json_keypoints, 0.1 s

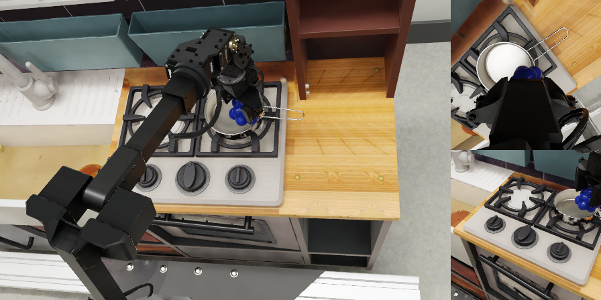R 343 -108 107, 2 0 -100, -65 -76 -1, 45. Camera 3 -249 717, 38 23 -89, 9 -97 -22
{"arm": {"points": [341.4, -108.0, 226.5, 364.6, -83.4, 106.9, 322.1, -132.5, 106.2]}}

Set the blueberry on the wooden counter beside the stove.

{"arm": {"points": [303.6, -154.3, 209.1, 313.4, -148.9, 89.2, 298.2, -162.0, 89.0]}}
